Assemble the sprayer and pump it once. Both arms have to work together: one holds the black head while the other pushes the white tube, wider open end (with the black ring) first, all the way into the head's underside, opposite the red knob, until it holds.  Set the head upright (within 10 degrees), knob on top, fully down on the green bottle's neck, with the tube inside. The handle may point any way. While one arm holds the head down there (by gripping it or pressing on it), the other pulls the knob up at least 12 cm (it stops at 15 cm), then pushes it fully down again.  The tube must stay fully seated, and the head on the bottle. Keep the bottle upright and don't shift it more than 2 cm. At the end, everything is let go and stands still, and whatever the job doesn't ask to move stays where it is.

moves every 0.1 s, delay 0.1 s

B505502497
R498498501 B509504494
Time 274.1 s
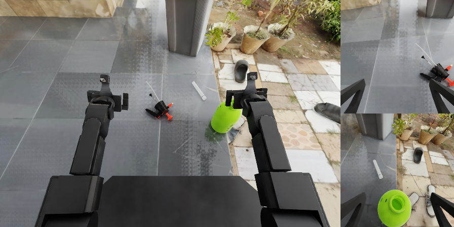C560 R575628352509552585599487498099e580608234 L440630349491554584599515502099e435608232

R498498501 B514506490
R499498501 B517507490
R499498500 B519508488
R499498500 B519509488
B519509488
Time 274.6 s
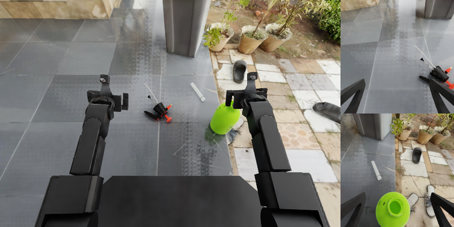C560 R577625351509552585599487498099e582604233 L442627348490554584599515502099e437605230

B519509488
B519509488
B519509488
B519509488
B519509488
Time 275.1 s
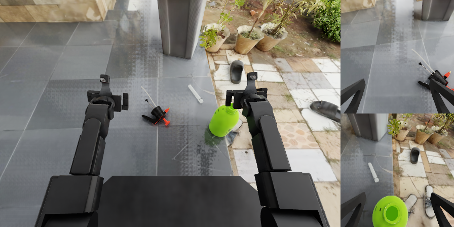C561 R579629353509552585599487498099e583608235 L443631351491554584599515501099e438608233

B519509489
B519509489
B519509489
B519508488
B518508488
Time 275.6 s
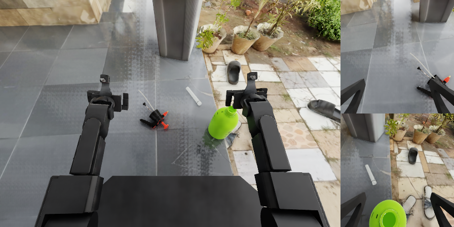C560 R575629353510552585599487497099e579609234 L440631351491554584599515501099e433609234

B518508488
B518509488
B519509488
B519509488
B519509488
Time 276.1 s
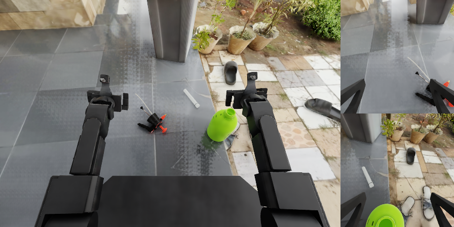C560 R574627352510552585599487497099e578606234 L439628351491554584599515501099e433606233

B519509488
B519509488
B519509488
B519509489
B519509488
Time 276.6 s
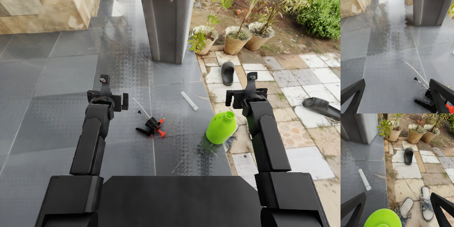C560 R577626353509552585599487497099e582605234 L442628350491554584599515501099e437606233

B518509489
B518509488
B518509488
B519509488
B519509488
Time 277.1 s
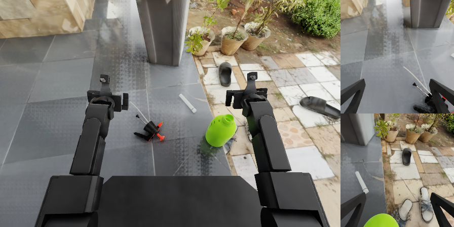C559 R578629353509552585599487497099e582608235 L443631350491554584599515501099e437608233

B519509488
B519509488
B519509488
B519509488
B518509488
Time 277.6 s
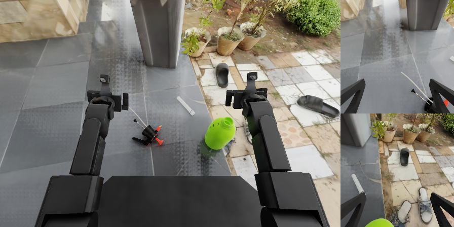C560 R575628352509552585599487497099e579608234 L440630350491554584599515501099e434608232

B518509489
B518508489
B518508489
B519508488
B519509488
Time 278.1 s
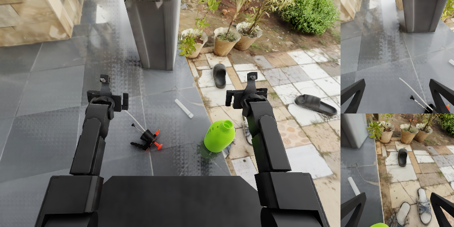C560 R573629352510552585599487497099e577608234 L438631350491554584599515501099e432609233

B519509488
B519509488
B519509488
B518509488
B518509488
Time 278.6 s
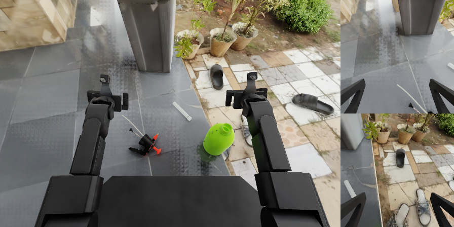C560 R572627351510552585599487496099e575606232 L437628350492554584599515500099e429606233

B518509488
B518509488
B519509488
B519509489
B519509489
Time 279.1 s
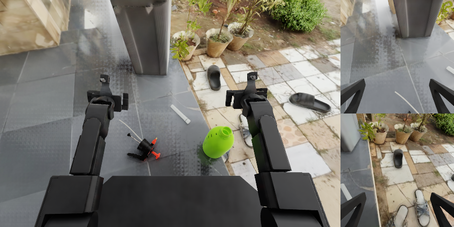C560 R572627352509552585599487498099e577606234 L437629349490554584599515502099e432607232

B519509489
B518509488
B518509488
B518509488
B518509488
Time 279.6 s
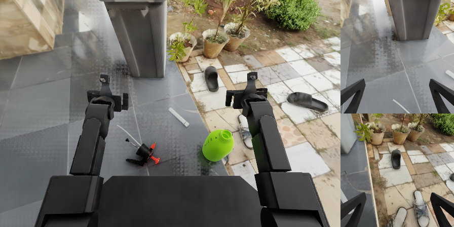C560 R573629354508552585599487498099e579609236 L438631350490554584599515502099e433609232

B519509488
B519509488
B514507492
B509505495
B505503498
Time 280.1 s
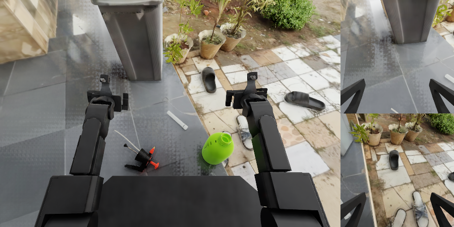C560 R571626354509552585599487497099e576605236 L436628352491554584599515501099e430606234

hold
hold
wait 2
L503503495496506500491
L506507491493512500491
L504509486490518502488
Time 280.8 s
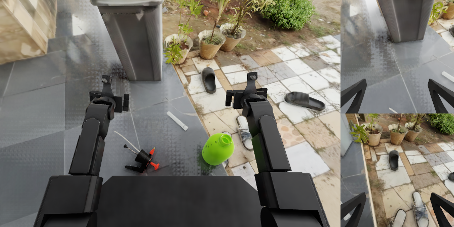C560 R571626354509552585599487497099e576605236 L438629351496557582599514495093e429605234

L506512482488522502493
L507514480487523502500
L507517480486523502500
L507519481487523504500
L505519484487523507500
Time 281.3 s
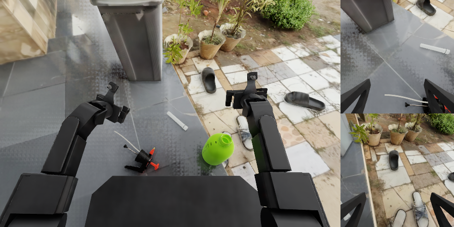C560 R571626354509552585599487497099e576605236 L445636340526574562587509452083e413599235

L506519484487523507500
L507520484488523508500
L506524482488523509500
L507525482487523508500
L506526483489522510500
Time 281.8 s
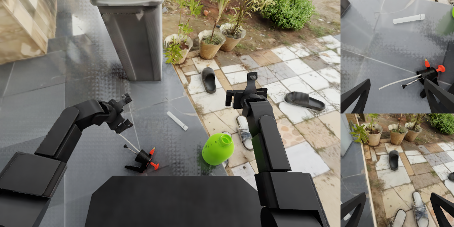C560 R571626354509552585599487497099e576605236 L451647330536588530556505417083e405592246

L505526484491522512500
L505528481492523514500
L507529482492523513500
L508529482493523513500
L513529483493523512500
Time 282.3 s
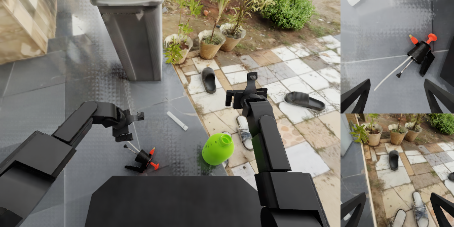C560 R571626354509552585599487497099e576605236 L453660321522598503517500401083e406588260

L515530481495524513500
L512532482498524514500
L514533479498524513500
L512534479499524515500
L513533481500524515500
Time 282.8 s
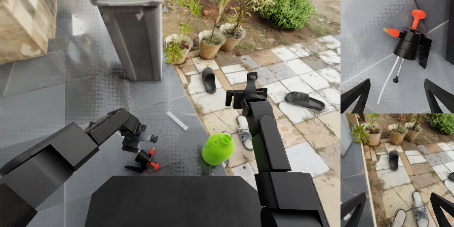C560 R571626354509552585599487497099e576605236 L458674312499600495479495402083e415588270

L514533481499524514500
L508520489499514508500
L502506497499504503500
L495499504
L494499504
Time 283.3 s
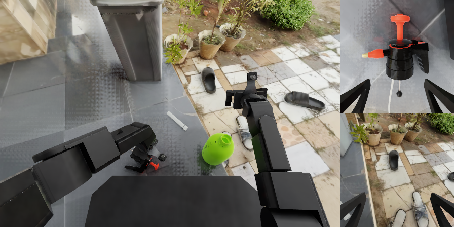C560 R571626354509552585599487497099e576605236 L465686304481598497451488414083e428590276

L495499503
L495499503
L495499503
L495499503
L495499503
L495499503
L496499503
L498500501
hold
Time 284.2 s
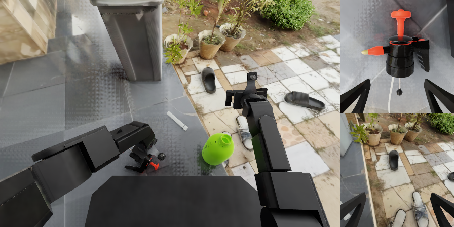C560 R571626354509552585599487497099e576605236 L463686305480598497452488413083e428589276

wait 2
L497506499
L495513498
L490521497
L490526495
L497517495
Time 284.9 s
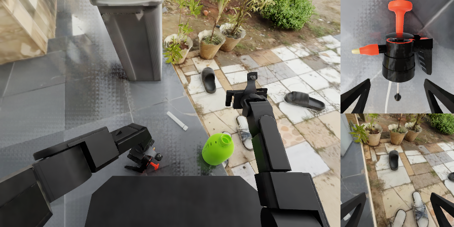C560 R571626354509552585599487497099e576605236 L460692305481598498453489413083e429589277

L500514497
L501516499
L499516498
L499513497
L499510499
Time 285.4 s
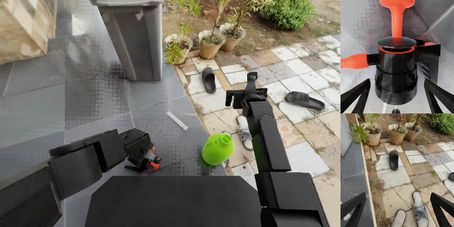C560 R571626354509552585599487497099e576605236 L458701304481598497453488413083e437590278

L500508500
L502506500
L502505500
L503506500
L503507500
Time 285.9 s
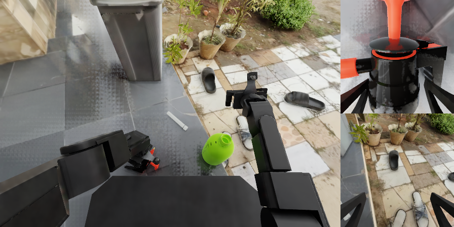C560 R571626354509552585599487497099e576605236 L457704304480598497453488412083e442591279

L503505500
L503502500
L503500501
L504500501
L506500501
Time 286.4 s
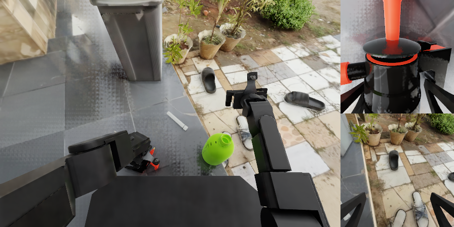C560 R571626354509552585599487497099e576605236 L456706303480598496454487412083e446591280

L506499501
L507499501
L508499501
L507499501
L507499501
L506500501
L506500501
L507499501
L507499501
L507499501
L507499501
L507500501
L506500501
L507499501
L507499501
L507499501
L507499501
L506499501
L506500501
L506500501
L506499501
L507499501
L507499501
L507499501
L506499501
L506500501
L506500501
L506499501
L507499501
L507499501
L507499501
L510500500
L512501498
L513501497500502499495
L510501497500501499495
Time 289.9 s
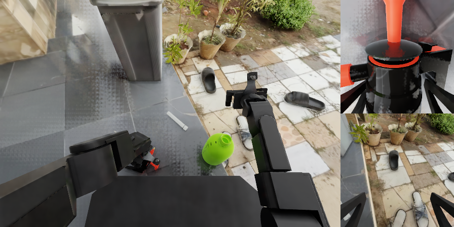C560 R571626354509552585599487497099e576605236 L457706303480598497453487412082e447591280

L506501497500501500493
L506501497500501500493
L507501497500501499493
L507501497500501499493
L507501497500501499493
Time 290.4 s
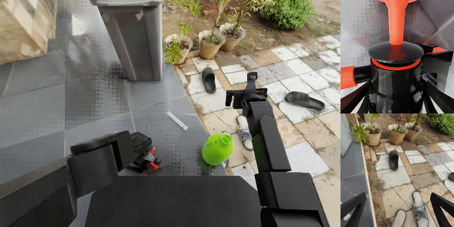C560 R571626354509552585599487497099e576605236 L457706304479598497453487413069e447591280

L506501496499501499493
L506500497500501499493
L506501497500501500495
L509501497500501499495
L505494497499501499506
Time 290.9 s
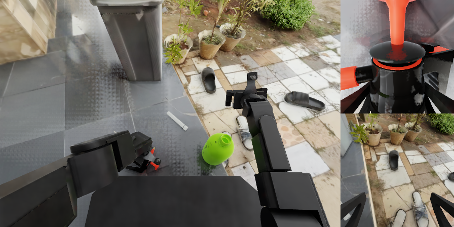C560 R571626354509552585599487497099e576605236 L457706304479598498453488413066e446591280

L506487497
L510479500501500496500
L510474499501500497500
L517470496500500493500
L523468496500500491500
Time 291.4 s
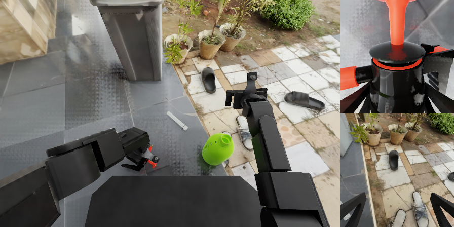C560 R571626354509552585599487497099e576605236 L455697304476597497454486412066e433590278

L525459500500498486500
L527451501499496481500
L524445504501496481500
L524444504501495481500
L527445502501495481500
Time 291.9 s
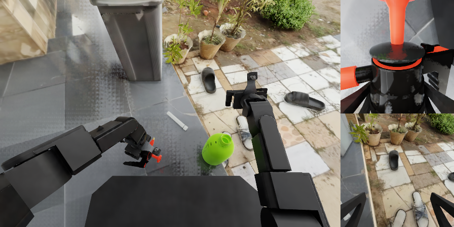C560 R571626354509552585599487497099e576605236 L463675305499600493458494409066e415587271

L525445502501495482500
L523445502501495482500
L520445503501495482500e480492490
L519445502501495482500e480489494
L514446502501496485500
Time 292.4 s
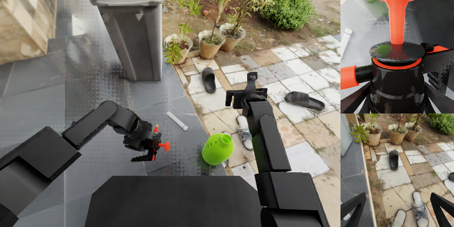C560 R571626354509552585599487497099e576605236 L473649305531595492468502405066e405585264

L511465503502498491500
L506487503503501497500
L503497500
L503497500
L503498500
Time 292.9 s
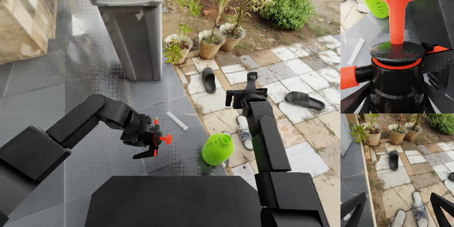C560 R571626354509552585599487497099e576605236 L476638305541591494472506404066e401583263

L503498500
L503497500
L503497500
L503497500
L503497500
L503497500
L503497500
L503497500
L503497500
L503497500
L503497500
L503498500
L503498500
L502498500
L502498500
L502498500
L502498500
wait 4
B504505503
B508508506
B511512509
B514514510
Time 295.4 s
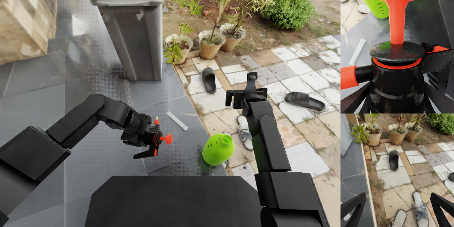C560 R571626355509552585599487498099e575605236 L476638306541591494472507404066e400583263

B514515511
B515515511
B515515511
B515515511
B515515511
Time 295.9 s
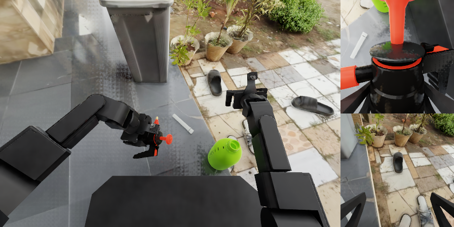C560 R574626350510552585599487497099e577605232 L478638302541591494471507405066e403583260

B514514511
B514514511
B514514511
B514514511
B515515511
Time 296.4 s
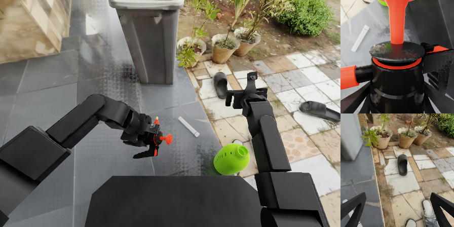C559 R568626355508552585599487498099e574605237 L473637306541591494472507404066e399583263

B515515511
B515515511
B515515511
B515515511
B515514511
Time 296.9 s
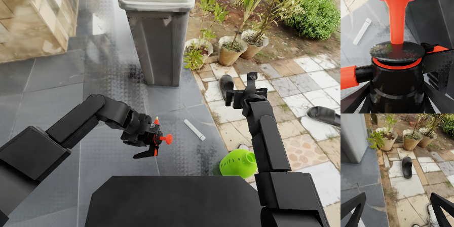C559 R573627356508552585599487499099e580607238 L479639306541591495473507404066e404584262

B515514511
B515514511
B514515511
B514515511
B514515511
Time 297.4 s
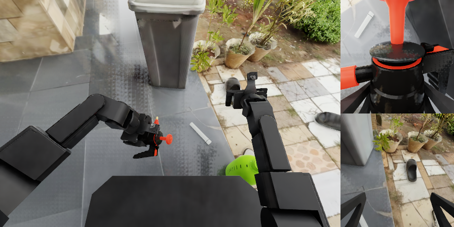C560 R575629354508552585599487498099e580608236 L480641304541591495472507404066e405586261

B515515511
B515514511
B515514511
B515514511
B515515511
